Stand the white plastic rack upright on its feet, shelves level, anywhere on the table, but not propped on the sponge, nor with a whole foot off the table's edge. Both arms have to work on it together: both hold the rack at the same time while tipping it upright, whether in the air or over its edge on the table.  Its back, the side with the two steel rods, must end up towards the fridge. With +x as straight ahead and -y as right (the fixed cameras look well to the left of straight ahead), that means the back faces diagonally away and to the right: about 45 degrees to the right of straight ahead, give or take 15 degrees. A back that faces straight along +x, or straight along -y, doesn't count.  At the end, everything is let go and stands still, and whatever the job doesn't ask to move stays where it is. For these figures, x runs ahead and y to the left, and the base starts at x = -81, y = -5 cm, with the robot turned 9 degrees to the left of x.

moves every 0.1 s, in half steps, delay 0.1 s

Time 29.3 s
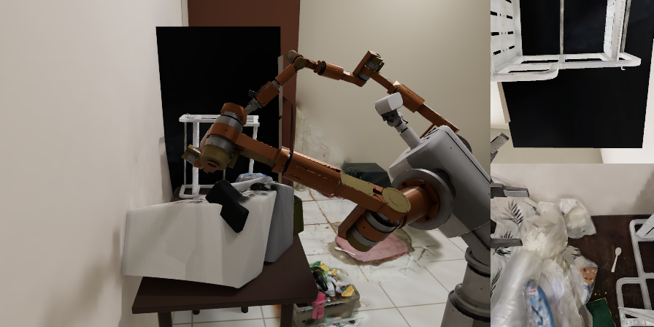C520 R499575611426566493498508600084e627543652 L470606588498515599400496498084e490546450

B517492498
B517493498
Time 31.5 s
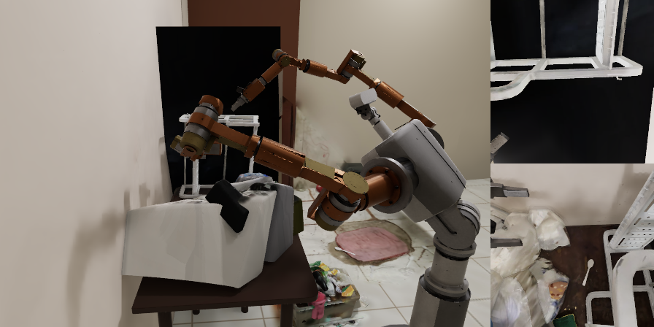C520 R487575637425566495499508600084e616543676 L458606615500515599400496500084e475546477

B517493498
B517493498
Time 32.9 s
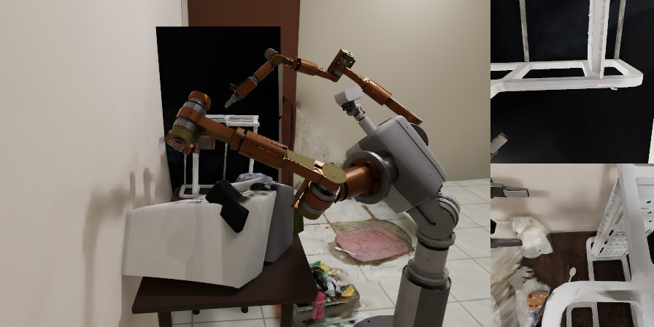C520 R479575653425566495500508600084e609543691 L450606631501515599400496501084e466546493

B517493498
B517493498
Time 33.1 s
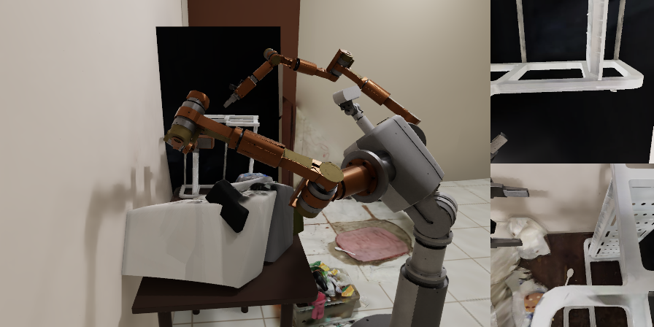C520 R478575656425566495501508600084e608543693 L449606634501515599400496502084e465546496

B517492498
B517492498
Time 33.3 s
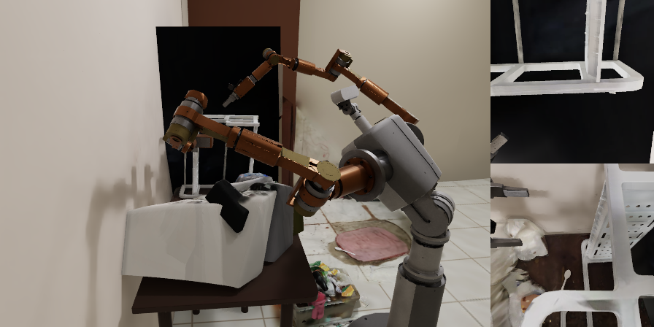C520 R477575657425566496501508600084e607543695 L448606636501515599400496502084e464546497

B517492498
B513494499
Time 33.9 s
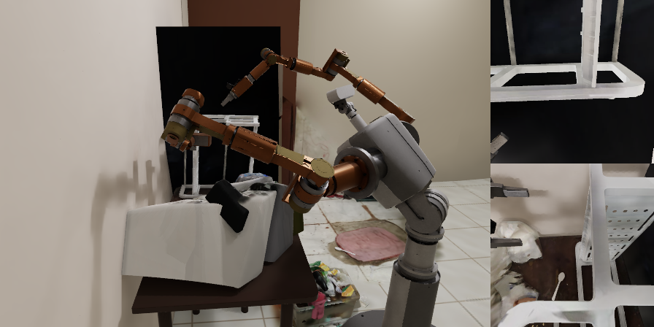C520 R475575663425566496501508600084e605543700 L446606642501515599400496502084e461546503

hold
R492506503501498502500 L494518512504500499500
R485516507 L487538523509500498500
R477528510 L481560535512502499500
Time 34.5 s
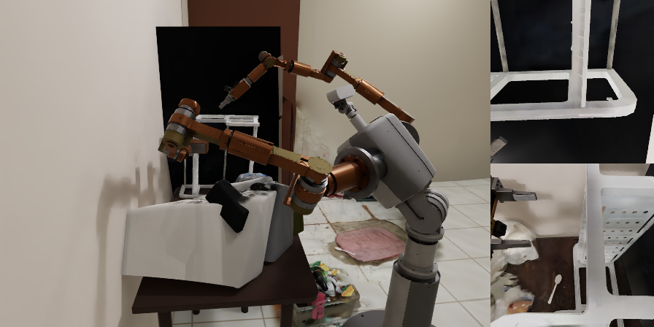C520 R472579665425566496501507600084e603546700 L442615647502507600400496502084e457556511

R464544515502502499500 L487576548509500498500
R468540514 L491560540506500498500
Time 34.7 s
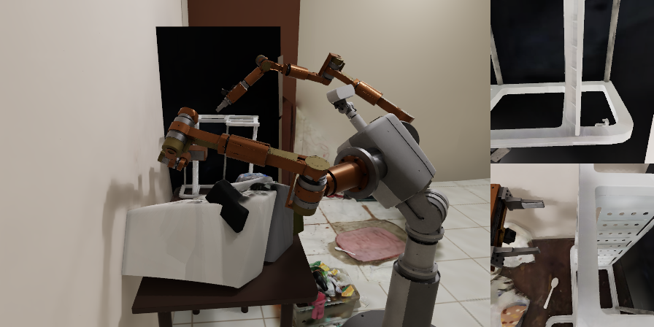C520 R468584667425566496501507600084e600549700 L440622652502503600400496502084e455563518

R470536510 L499546531
R484520505 L498522517
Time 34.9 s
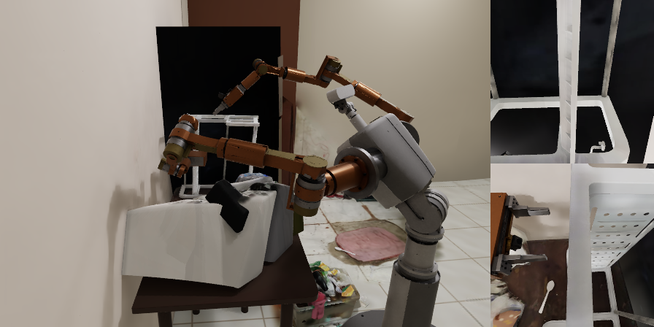C520 R465588669425567497502506600084e598552699 L439628656502502600400496502084e454569524

R497506500 L501508504
hold
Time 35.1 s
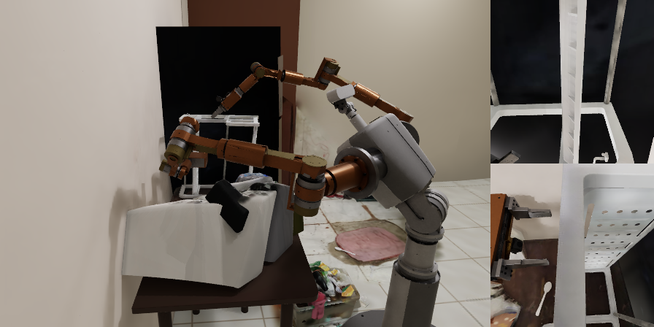C520 R463591670426567497502506600084e596554698 L440630658502502600400496502084e454571526

hold
hold
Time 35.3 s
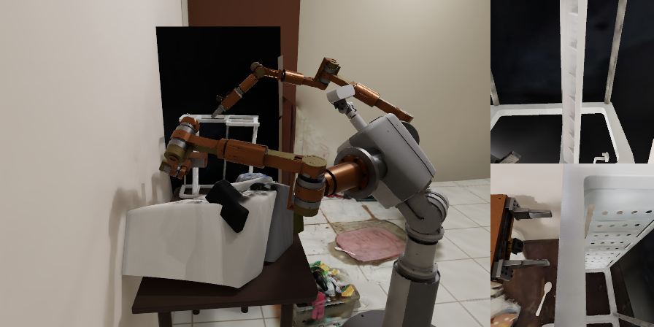C520 R463590670426567497502506600084e596554698 L440630658502501600400496502084e454571526

R494508499 L500506513
R489514499 L501514524
R484522495 L501520537501502502500
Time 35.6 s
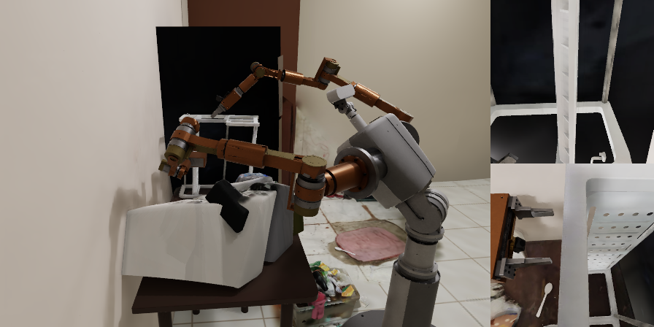C520 R462590669425567497502506600084e596554698 L438630659502501600400496502084e454572527

R479528496498500501500 L500522546
R478526497498500501486 L503518546500500500486
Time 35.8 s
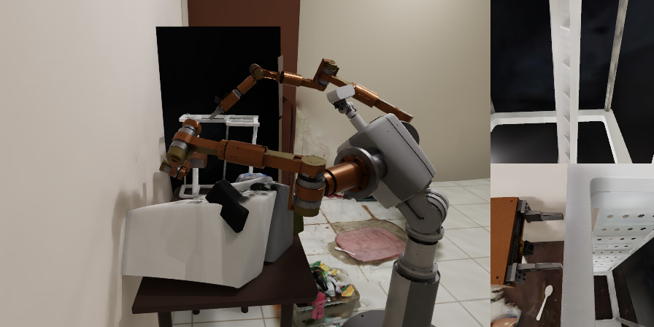C520 R460593669425566497502507600084e594556697 L439632663503501600400495503084e455574532

R478524497500500500486 L504514545500500500486
R482520496500498500476 L504508535500500500476
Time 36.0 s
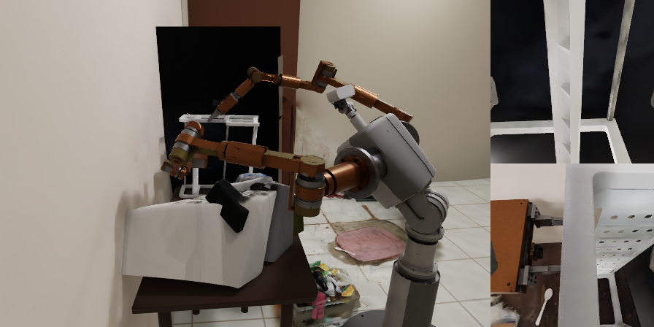C520 R458596669425566497502507600073e592558696 L439634668503500600400495503074e457577536

R486514498500500500479 L504504525500500500479
R493508501500500500460 L503502513500500500460
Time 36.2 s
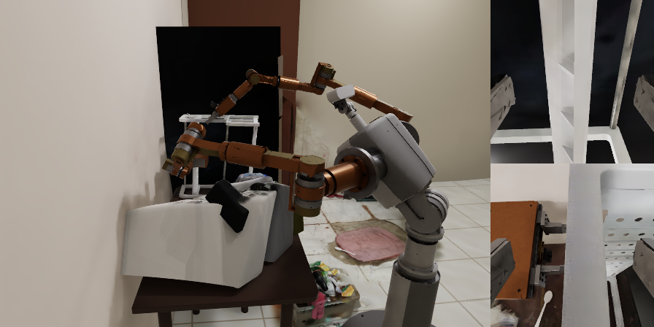C520 R456597668425566497501507600055e591559695 L439634672503500600400495503056e458578539

R499502498500500500460 L500502503500500500460
R500500500500500500468 L500500500500500500468
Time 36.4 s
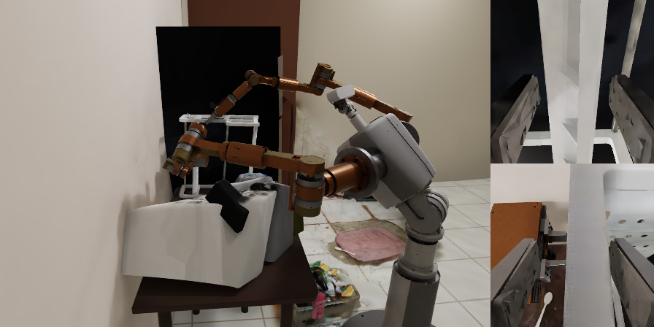C520 R455598668425566497501506600025e590560694 L440634673503500600400495503026e458579540

R500500500500500500482 L500500500500500500482
R501500502502500499485 L500500500500500500485
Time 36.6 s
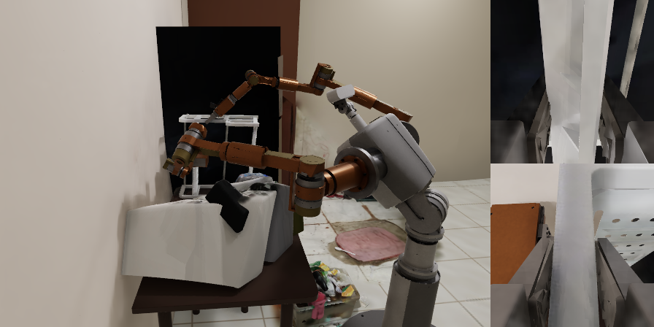C520 R455598669425566497502507600016e590560694 L440634673503500600400496503016e458579540

R500500500500500500485 L500500500500500500485
R500500500501498502485 L500500500500500500485
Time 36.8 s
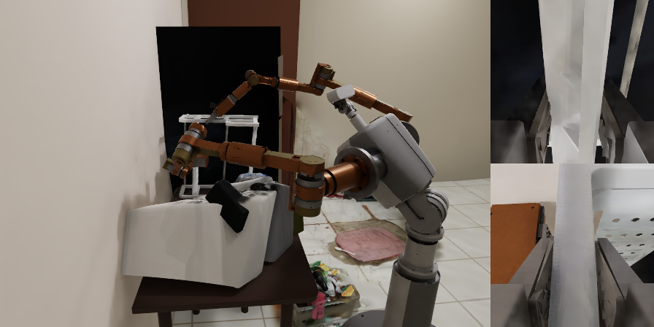C520 R455598669425566497502507600016e590560694 L440634673503500600400496503016e458579540

hold
hold
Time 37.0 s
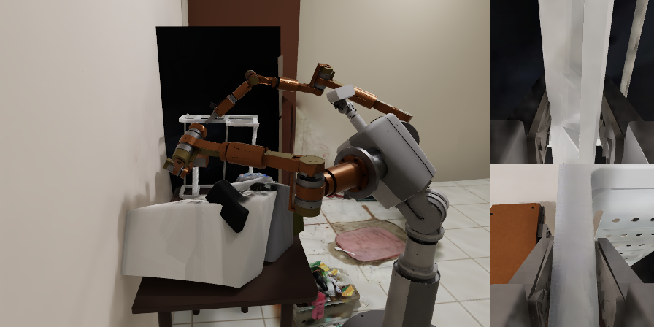C520 R455598669425566497502507600016e590560694 L440634673503500600400496503016e458579540

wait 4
R500488500 L500488500
R500478500 L500478500
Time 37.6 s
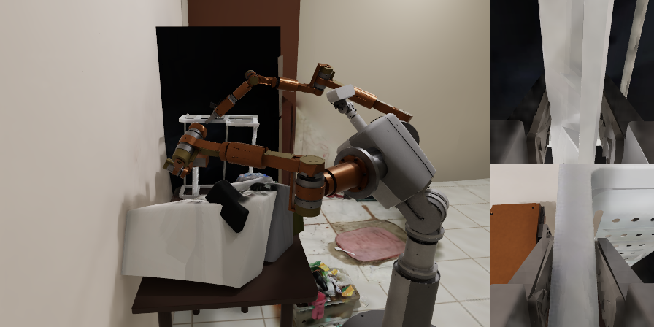C520 R455598669425566497502507600016e590560694 L440634673503500600400496503016e458579540

R504470502501500502490 L501466502500500503490
R507458499501500504490 L503454500
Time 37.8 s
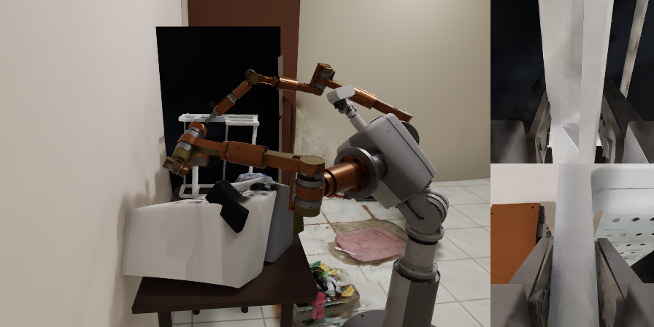C520 R455596669425566497502508600016e590559694 L440633673503501600400496503016e458577539

R518448501500500510490 L506440501500500510490
R528444501499500516490 L507432499501500517490
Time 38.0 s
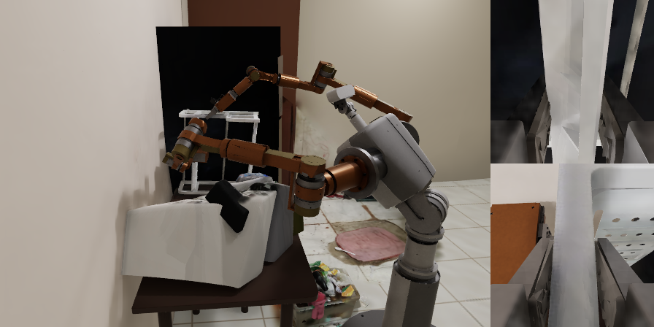C520 R456591668423564497502507600016e592557695 L440627673503501600400493503017e459573538

R541446501500500523490 L513430500501502522490
R551450501501502527490 L517430499501502527490
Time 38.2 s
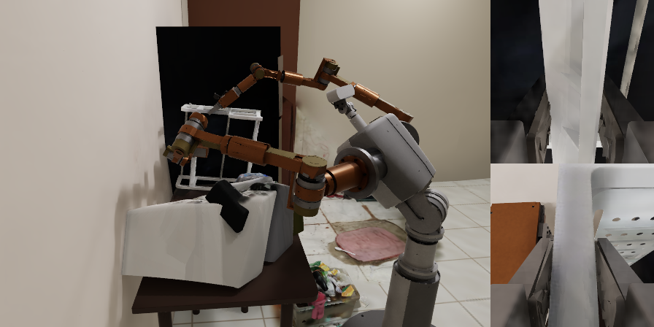C520 R460586668419559497501507600016e597553699 L441620673503501600401486503017e460568536

R558456503501500527490 L523432497501500527490
R558458503501500527490 L526434498501500527490
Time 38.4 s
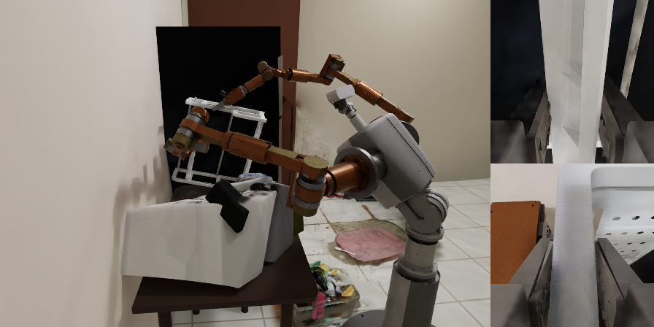C520 R465581668414550497501508600016e605548705 L443613672503502600403475503016e461563534

R560468499502500529490 L529440498501500527490
R562470498502500529490 L530442497501500527490
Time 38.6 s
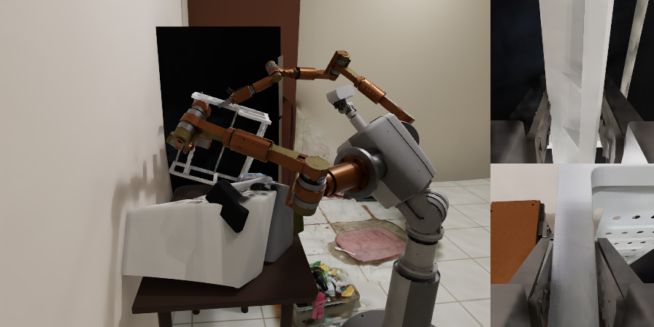C520 R472578667409541497501508600016e612543709 L446607672503502600406465503016e463558533

R560480496502500529490 L533448497501500527490
R559484498502500529490 L533452497501500527490
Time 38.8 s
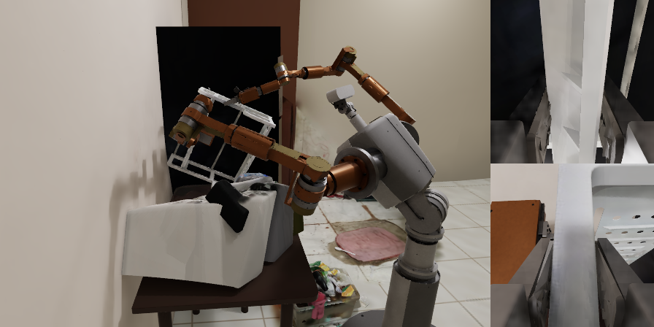C520 R478576667405531498500508600016e619539711 L449602672503502600411455504016e465554531

R556490497502500529490e524536557 L532456498502502526490
R553496497502500529490e512556564 L532460498501502527490
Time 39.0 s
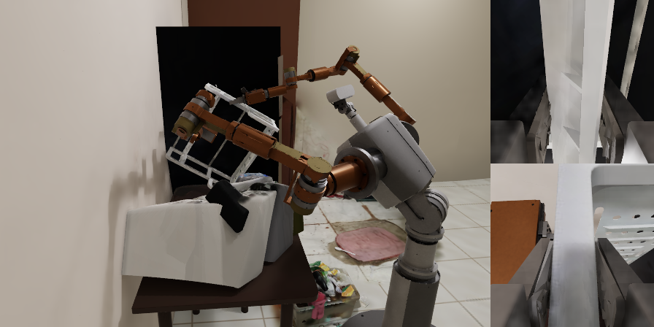C520 R484574667402520498500507600016e623540716 L453597672503502600416445504016e466550530

R548504501500500530490 L532468498501500527490
R548510501500500530490 L532472498501500527490
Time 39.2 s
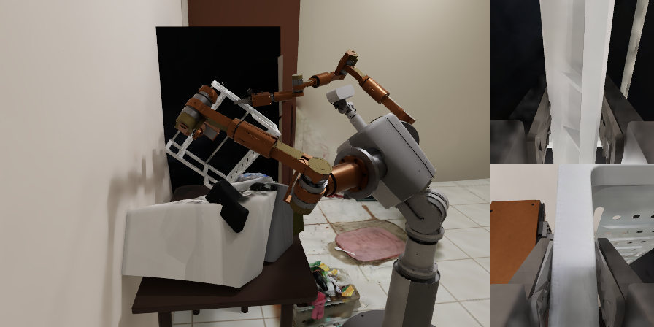C520 R490574667400510498499507600016e624546722 L456594672503502600423437504016e468547529

R544520499501500527490 L529480498501500527490
R540524499501500527490 L524482499501500527490
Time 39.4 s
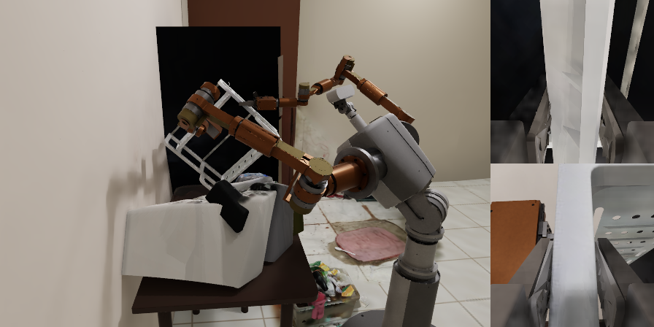C520 R495576666400498498498507600016e623553728 L459591671503503600430428504016e470544529

R537530499501500527490 L526490500500500526490
R536534500499500528490 L527494499501502527490
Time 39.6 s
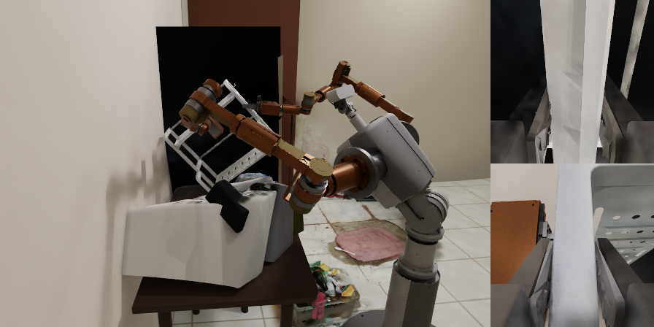C520 R499578666401488498497507600016e621561731 L461590671503503600438422504016e472542529

R533542500500500530490 L527500499501502527490
R532548498501500527490 L527504499501500527490
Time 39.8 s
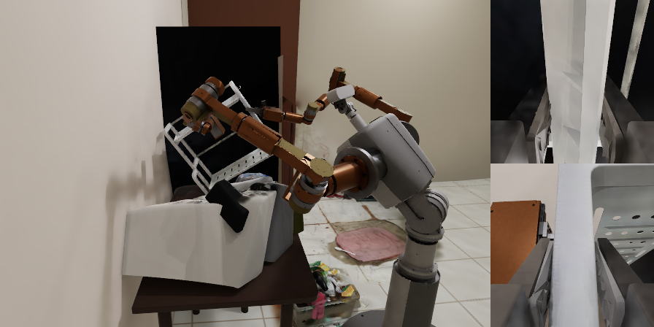C520 R503582666403477498497506600016e618570734 L464590671503503600447415504017e474540529

R530554500501500527490e467580503 L527510499501500527490
R529558498499500528490 L527516499501500527490
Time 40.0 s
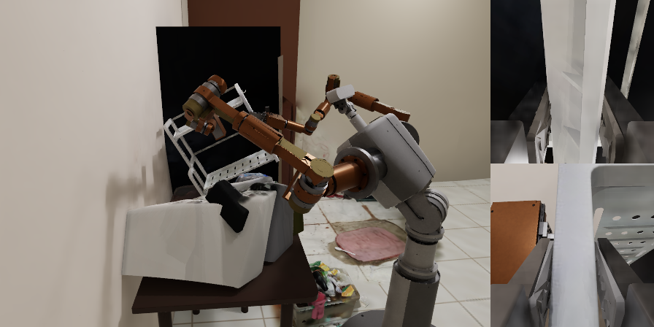C520 R506587666406467498496506600016e615580735 L467591671503503600456410504017e475539531

R528564496499500528490 L528522501501500527490
R524570499499500528490 L528524501501500527490
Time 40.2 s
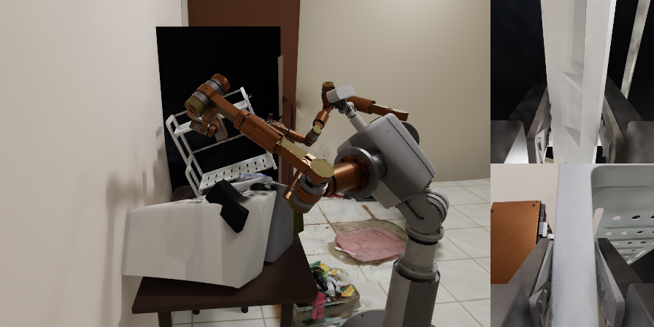C520 R510594666410457498496505600016e612589735 L470593671503503600466406504017e477539533

R522576498498500527490 L530532500501500527490
R522580498499500528490 L527538499501500527490
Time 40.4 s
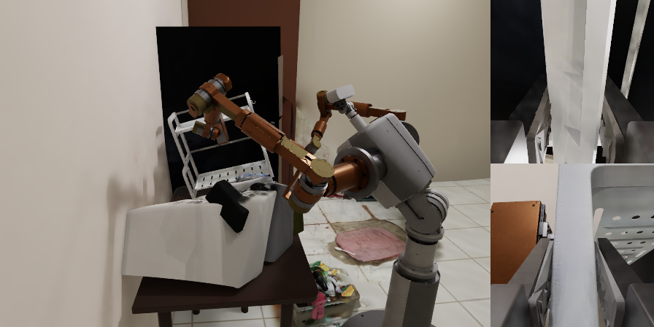C520 R512601666415447498495504600016e608600733 L473596671503503600476403504017e479538535

R517578499500500526490 L526540500500502526490
R514574499499500521490e477576470 L523540500499502521490
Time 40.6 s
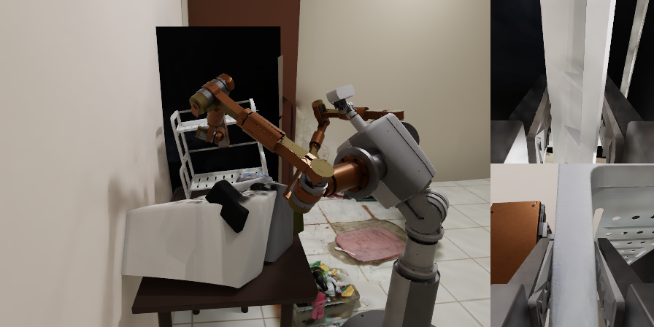C520 R514610666421439498495504600016e605611731 L476600671502503600487401504016e481539538

R510562500499500516490 L518538501499500516490
R508554497500500513490 L516534501501500512490
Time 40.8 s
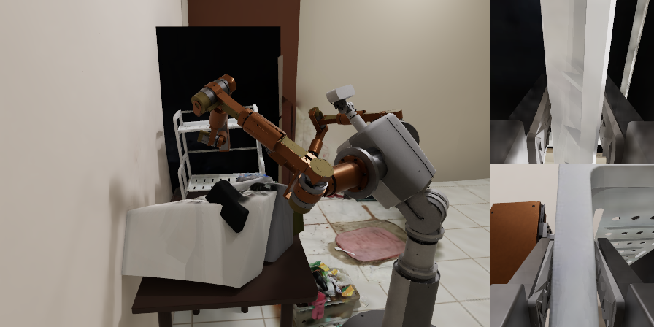C520 R515617666426433499495504600016e603619727 L478605671502504600494400504016e482540541

R506540498500500510490 L512528499500500510490
R503532500501500507490 L507522499501500507490
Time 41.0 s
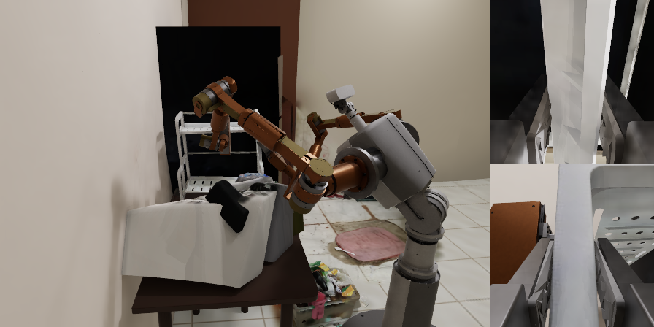C520 R516621666428430499495504600016e602623726 L479608671502504600498400504016e482541543

R502516499 L503510500
hold
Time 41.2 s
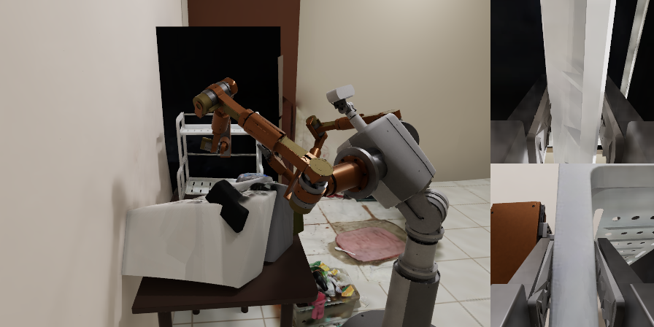C520 R516625666430428499494504600016e602627724 L480611671502504600501400504016e482542544

hold
L503496500
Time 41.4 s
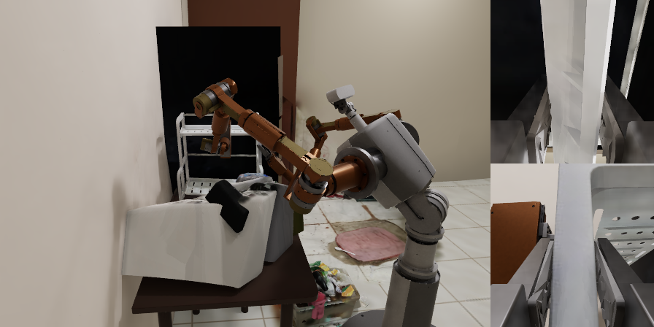C520 R516626666431428499494504600016e602627724 L480611671502504600501400504016e482543545

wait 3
R500506500 L500508500
R500514500 L500514500
R500516503 L500516500
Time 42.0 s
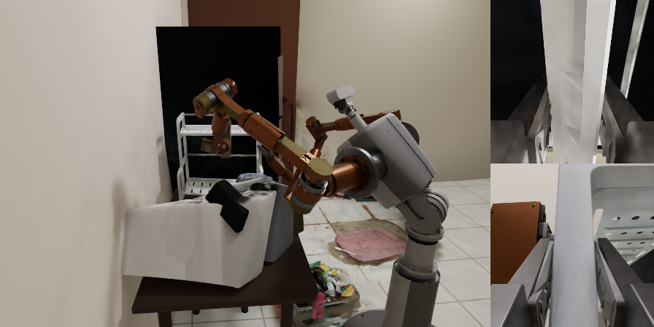C520 R516626666431428499495503600016e602628723 L480612671502504600501400504016e482543545

R498516501 L500516500
R500512500 L501512502
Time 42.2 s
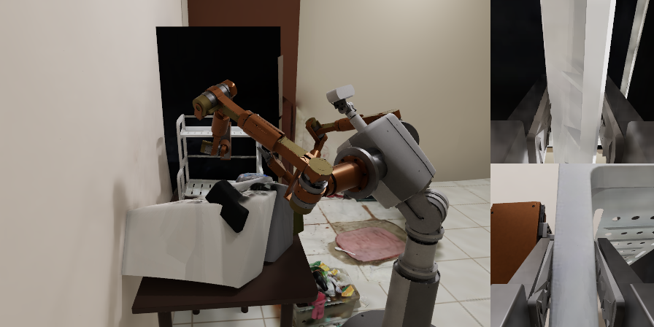C520 R516628666431428499494503600016e602629723 L480613671502504600501400504016e482544546

R500508500 L501510502
R500504500 L500506500
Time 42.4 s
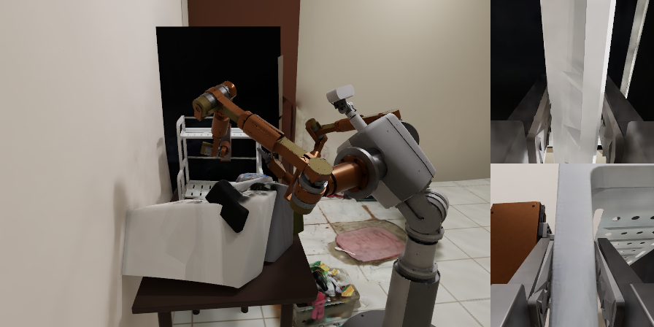C520 R516630666431428499494503600016e602630723 L480615671502504600501400504016e482545547

R500504500 L500504500
hold
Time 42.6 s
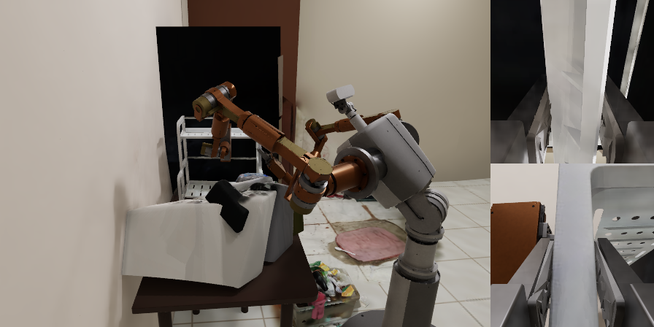C520 R516630666431428499495503600016e602630722 L480615671502504600501400503016e482546547

hold
hold
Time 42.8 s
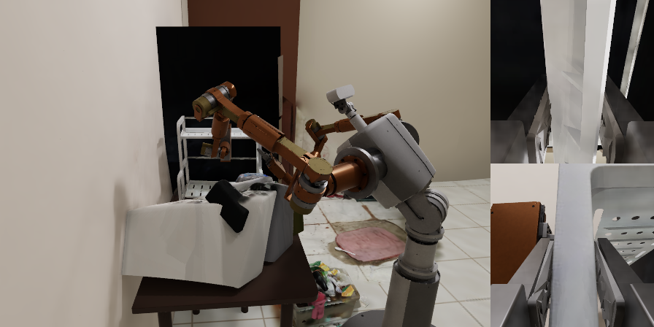C520 R517630666431428499495503600016e602631722 L480615671502503600501400503016e482546547

hold
R500500500497500500527 L502498499499500498527
R500498500497500500527 L502498499497500500527
R500498500497498500514 L500500500498500501514
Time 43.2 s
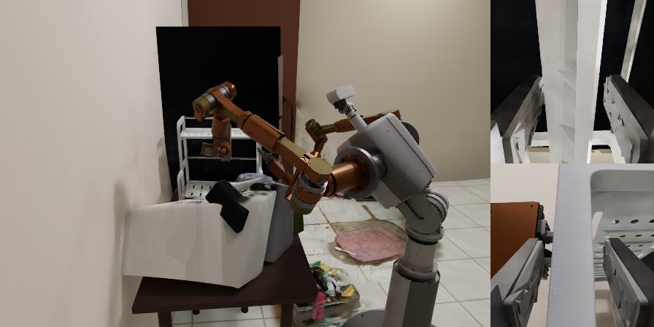C520 R517630666431427499496503600035e602631722 L480615671503503600501400503035e482545547

hold
hold
